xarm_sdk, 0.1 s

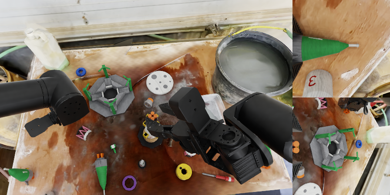R 342 -48 256, 54 47 -70, 66 -75 1, 48. L 475 325 27, 36 38 -85, 77 40 50, 41. Camera 155 -5 761, 44 -3 -90, -7 -100 0
right.set_servo_cartesian([342.0, -48.3, 256.3, 179.5, -45.4, 41.7])
right.set_gripper_position(378)
left.set_servo_cartesian([475.4, 324.7, 27.2, 149.5, -8.6, 122.5])
left.set_gripper_position(327)

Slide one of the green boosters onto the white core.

right.set_servo_cartesian([342.2, -48.1, 256.5, 179.4, -45.5, 41.7])
right.set_gripper_position(397)
left.set_servo_cartesian([475.3, 324.8, 27.2, 149.4, -8.6, 122.4])
left.set_gripper_position(0)
